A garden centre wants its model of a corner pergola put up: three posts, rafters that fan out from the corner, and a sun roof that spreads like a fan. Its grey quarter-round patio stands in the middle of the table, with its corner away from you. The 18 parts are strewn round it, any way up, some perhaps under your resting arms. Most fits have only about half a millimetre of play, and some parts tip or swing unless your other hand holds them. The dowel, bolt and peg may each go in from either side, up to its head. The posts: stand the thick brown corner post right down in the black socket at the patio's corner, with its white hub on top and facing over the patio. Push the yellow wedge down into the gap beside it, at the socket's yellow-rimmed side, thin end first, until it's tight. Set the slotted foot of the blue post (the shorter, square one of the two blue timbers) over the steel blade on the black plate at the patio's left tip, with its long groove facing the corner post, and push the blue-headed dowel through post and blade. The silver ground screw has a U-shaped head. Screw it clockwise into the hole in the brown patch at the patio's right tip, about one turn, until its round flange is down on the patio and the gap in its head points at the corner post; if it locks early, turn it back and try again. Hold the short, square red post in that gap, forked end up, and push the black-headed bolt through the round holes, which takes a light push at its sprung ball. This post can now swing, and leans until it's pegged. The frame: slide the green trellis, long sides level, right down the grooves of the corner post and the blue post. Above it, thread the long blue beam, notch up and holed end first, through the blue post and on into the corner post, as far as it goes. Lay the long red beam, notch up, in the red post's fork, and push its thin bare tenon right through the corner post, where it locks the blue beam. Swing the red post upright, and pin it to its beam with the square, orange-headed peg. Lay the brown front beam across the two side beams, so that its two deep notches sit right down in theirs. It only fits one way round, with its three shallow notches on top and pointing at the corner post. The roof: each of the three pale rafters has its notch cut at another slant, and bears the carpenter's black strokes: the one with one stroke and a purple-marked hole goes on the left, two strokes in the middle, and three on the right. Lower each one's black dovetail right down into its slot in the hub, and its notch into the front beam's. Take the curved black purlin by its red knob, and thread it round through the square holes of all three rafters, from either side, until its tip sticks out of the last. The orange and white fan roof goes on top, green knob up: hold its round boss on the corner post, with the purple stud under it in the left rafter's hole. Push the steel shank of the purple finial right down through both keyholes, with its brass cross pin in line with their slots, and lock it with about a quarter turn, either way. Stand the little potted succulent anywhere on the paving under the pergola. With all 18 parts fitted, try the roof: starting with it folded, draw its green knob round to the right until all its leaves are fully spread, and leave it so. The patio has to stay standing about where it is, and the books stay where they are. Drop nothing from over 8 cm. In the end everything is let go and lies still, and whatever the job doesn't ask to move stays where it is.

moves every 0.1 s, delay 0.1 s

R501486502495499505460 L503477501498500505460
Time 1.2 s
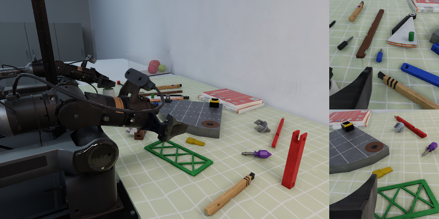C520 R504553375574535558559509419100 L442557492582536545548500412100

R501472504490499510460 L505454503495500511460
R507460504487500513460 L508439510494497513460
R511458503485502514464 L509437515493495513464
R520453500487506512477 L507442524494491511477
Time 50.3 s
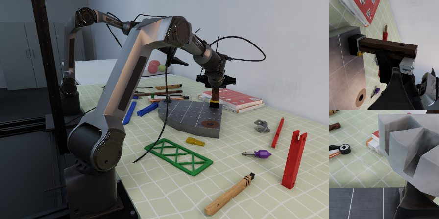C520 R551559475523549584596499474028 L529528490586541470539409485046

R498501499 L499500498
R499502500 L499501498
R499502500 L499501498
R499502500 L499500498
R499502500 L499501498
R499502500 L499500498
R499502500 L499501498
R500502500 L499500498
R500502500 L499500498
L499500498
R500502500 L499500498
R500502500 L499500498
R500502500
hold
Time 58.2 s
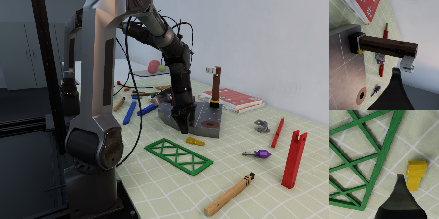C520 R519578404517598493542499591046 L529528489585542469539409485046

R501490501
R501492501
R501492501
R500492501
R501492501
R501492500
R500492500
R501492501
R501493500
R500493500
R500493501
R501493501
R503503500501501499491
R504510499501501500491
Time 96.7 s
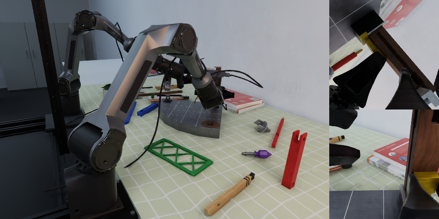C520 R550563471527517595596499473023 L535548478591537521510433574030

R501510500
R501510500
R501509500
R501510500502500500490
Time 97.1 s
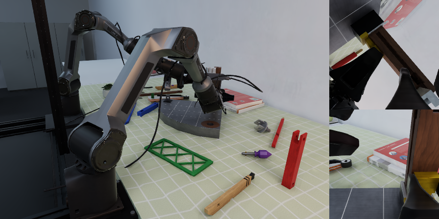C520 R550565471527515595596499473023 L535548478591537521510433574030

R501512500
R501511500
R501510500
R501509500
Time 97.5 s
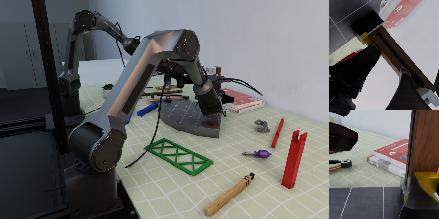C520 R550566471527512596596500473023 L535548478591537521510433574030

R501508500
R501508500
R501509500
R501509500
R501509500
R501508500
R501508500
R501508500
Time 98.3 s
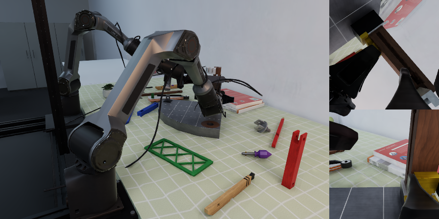C520 R550566471527512596596500473023 L535548478591537521510433574030

R501508500
R501508500
R501507501
R501507501
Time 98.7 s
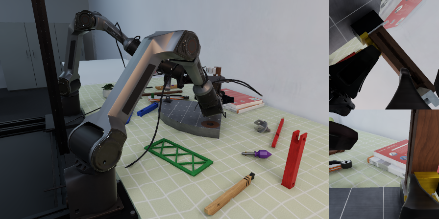C520 R550566471527512596596500473023 L535548478591537521510433574030

R501507500
R501507500
R501507501
R501507501
R501507500
R501507500
R501507500
R501507501
R501503500499500500490
R500498500500500500490
R500496500
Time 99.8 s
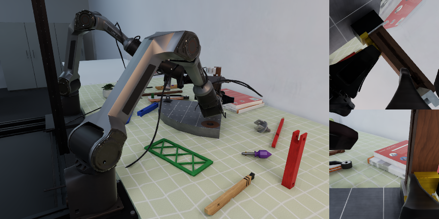C520 R550566471526511596596500473023 L535548478591537521510433574030

R501495500500500500490
R501498500
R501502500498501501490
R501503501497501501490
R501505501496501501490
R500508501495501501490
R501508501495501501490
R501508501495501501490
R501507501495501501490
R500507501495501501490
R500507501496501501490
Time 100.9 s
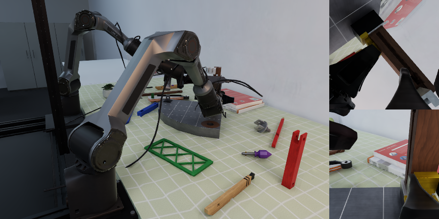C520 R550566471527511596596500473023 L535548478591537521510433574030

R501507501496501501490
R500506501496501501490
R500507501496501501490
R500507501496501501490
R500506501496501501490
R500506501496501501490
R500507501496501501490
R500506501496501501490
R500506501496501501490
R500505501495501501490
R500503502493501501490
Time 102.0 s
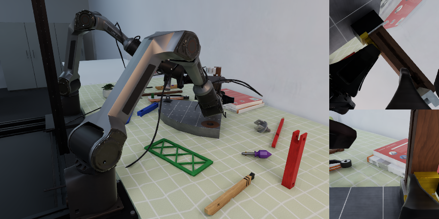C520 R550566471527512596596500473023 L535548478591537521510433574030

R500502502492501502490
R500501502492501502490
R500504502494501502490
R500507502495501502490
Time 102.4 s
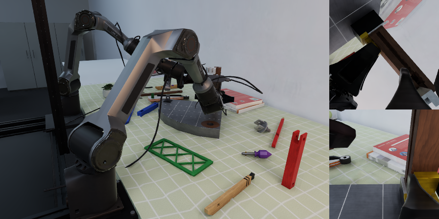C520 R550567471527517595596499473023 L535548478591537521510433574030

R500507502496501501490
R501507502496501501490
R500507502496501501490
R500507502496501501490
R500507502496501501490
R500507502496501501490
R500507502496501501490
R500507502496501501490
R500507502496501501490
R500507502496501501490
R500507502496501501490
R500507502496501501490
R500507502496501501490
R500507502496501501490
R500507502495501502490
R500507502494501502490
R501507502493501502490
R501507503492501502490
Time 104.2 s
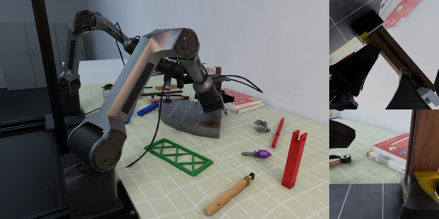C520 R550567471526518595596500473023 L535548478591537521510433574030

R501508503492501502490
R501508503492501502490
R502508502493502502490
R502508502494502501490
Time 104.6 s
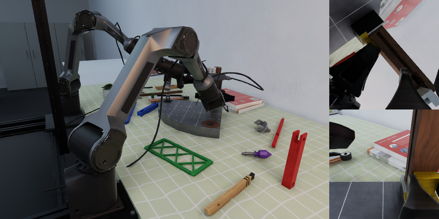C520 R550567471525522594597500474023 L535548478591537521510433574030

R503507502495502501490
R502508502495502501490
R502508502495502501490
R503508502495502501490
R502507502495502501490
R503507502495502501490
R503508502495502501490
R503508502496502501490
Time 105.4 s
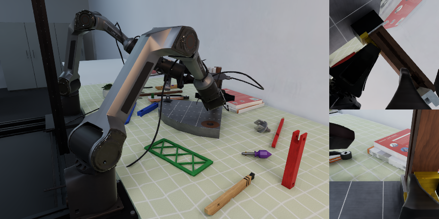C520 R550567471525523594597500474023 L535548478591537521510433574030

R502507502496502501490
R502507502496502501490
R502508502495502501490
R502505501497502500521
R502501501498501500521
R501499500499500500517
R498482502505498498500
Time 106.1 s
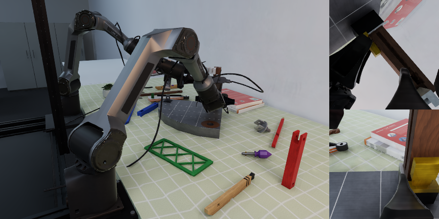C520 R551572470526528592596500473042 L535548478591537521510433574030

R498481503505498498500
R498480503506498498500
R497480503505498498500
R497480503505498498500
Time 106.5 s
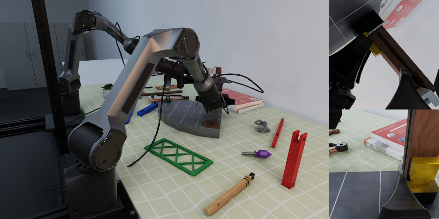C520 R551572470526527593596501473043 L535548478591537521510433574030

R496480498505498497500 L501502492504505503500
R495479492505498498500 L501504483509510505500
R492477483504498497500 L501505475513515507500
R491474476504498497500 L501504471515518507500
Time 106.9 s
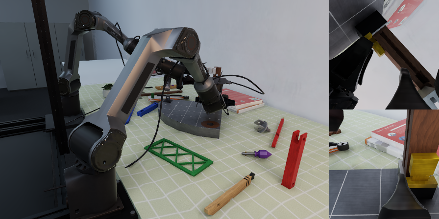C520 R550573468526528593596502473043 L536549476590539518516431570030

R503461476504503495500 L500503474514517506500
R515445480505507492500 L500502477513516505500
R523438483504510491500 L500500480512514505500
R526439481502513491500 L499499481511514504500
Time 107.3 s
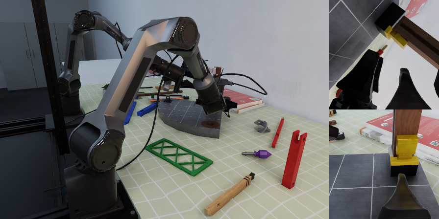C520 R551572459529532590595500470043 L536551469590543509531424557030

R525442477501514493500 L499499481511514504500
R524443475501514493500 L498499481510513503500
R516452484503509494500 L499497486508510502500
R508461494505504495500 L498497485510511502500
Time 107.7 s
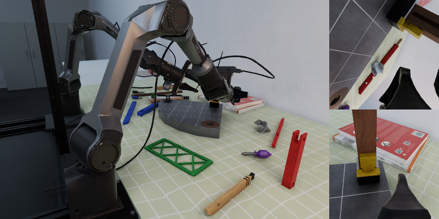C520 R561561450545535582589492455043 L535552463588548501543420542030

R501468501506500496500 L497498482512514503500
R499470503506499496500 L495500478515518504500
R499470504506499496500 L494501476516519504500
R498469504506499496500 L492502477516520504500
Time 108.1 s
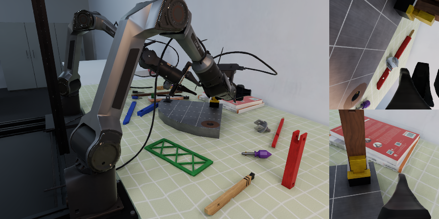C520 R562560449548535580587491452043 L534554457585552494552418525030

R498469504506499496500 L492501478516520503500
R498469504507499496500 L491501480516519503500
R498469505507499496500 L491502480517519503500
R498468505507499495500 L490502482517520503500
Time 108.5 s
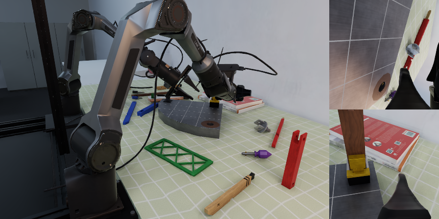C520 R562561448548536580587491452043 L531556450580558486559419500030

R498468505507499496500 L490502483517520503500
R498468505507499496500 L489502484516520503500
R498468505507499496500 L489502485516520503500
R498468505507499496500 L488502486516519503500
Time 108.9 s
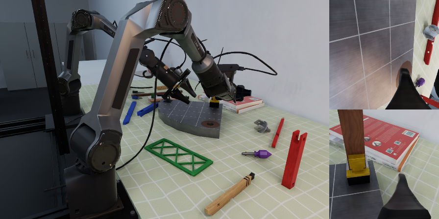C520 R562561448548536580587491452043 L528559444573565481559425472030

R498468505507499496500 L487502486515519503500
R497468505507499496500 L487503488516519502500
R498468505507499496500 L487503490516520502500
R498473505506499496500 L487503491516519502500
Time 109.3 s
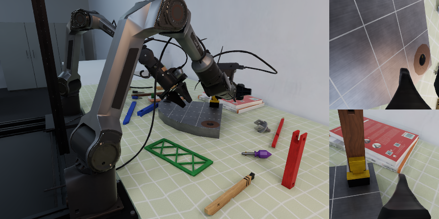C520 R562559448548535580587490452043 L523562439566572478555434449030

R498477505506499497500 L486502492516520503500
R498478505506499497500 L486502493516520503500
R497478505505498497500 L486502494516520503500
R497478505505498497500 L486502496516520502500
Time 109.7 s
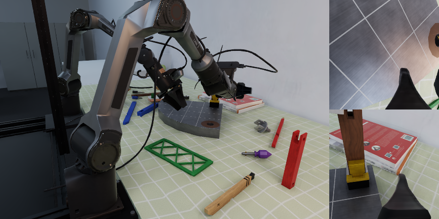C520 R563558448549534580587491451043 L518565436558578477544447428030

R497478505505498497500 L486502497516520502500
R497478505505498497500 L486502498516520502500
R498478505505498497500 L486502499516519503500
R498478505505498497500 L486502501516519503500
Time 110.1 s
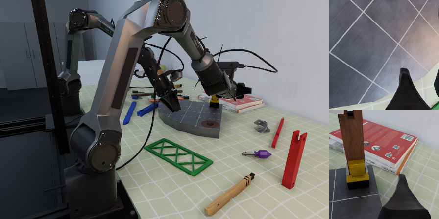C520 R563558448549534580587491451043 L513568435550584479528462412030

R498478505505499497500 L486501502516519503500
R498477504505499497500 L486501503516520503500
R498478504505499496500 L486500504516520503500
R498478505506499497500 L487500505515519504500
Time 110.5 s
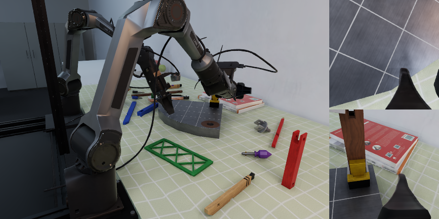C520 R562558448548535580587491452043 L507571435542589485510479403030

R498478505505499497500 L487499506515519504500
R498478505505498497500 L487499507516519504500
R497478505505498497500 L486500508516519504500
R497478505505498497500 L487499509516519504500
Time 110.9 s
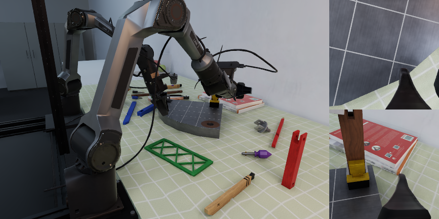C520 R563558448549534580587491451043 L502573437535593492489495401030

R498478505505499497500 L487499510515519504500
R498478505505499497500 L487499511515519505500
R498478505505498497500 L487499512516519505500
R497478505505498497500 L486500513516519506500
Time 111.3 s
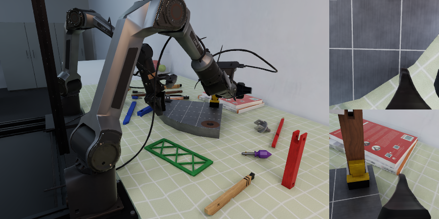C520 R562558448549534580587491452043 L497575440530595501469510406030

R497479505505498497500 L486500514516519506500
R498478505505499497500 L486500515516519506500
R498478505505499497500 L485501516516519506500
R497478505505498496500 L485501516516518507500
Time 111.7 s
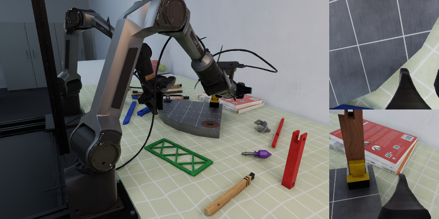C520 R562558448549534580587491452043 L493576444526596511449523417030

R498478505505498497500 L486500517516518507500
R498478505505498497500 L486500517516518507500
R497478505505498497500 L486500517517518508500
R498478505505499497500 L486500517517518508500
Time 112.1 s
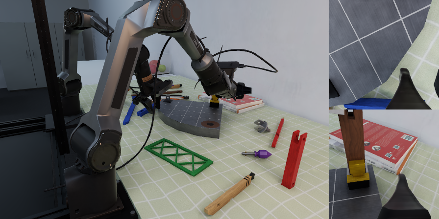C520 R562558448548534580587491452043 L489577449523595521431532434030

R498478505505499497500 L487499517516518508500
R498478505505498497500 L488500518516518508500
R498478505505499497500 L488499518516518508500
R498478505505499497500 L489499517516518508500
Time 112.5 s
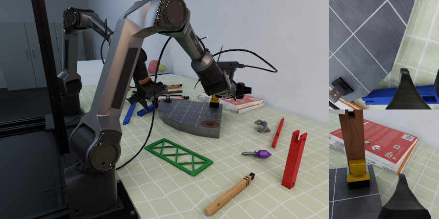C520 R562558448548534580587491452043 L485577454522592532417535456030

R498478505505498497500 L489498517516518508500
R498478505505499497500 L489498517516518509500
R498478505505499497500 L490498517516518509500
R498478505505498496500 L490498516516518509500
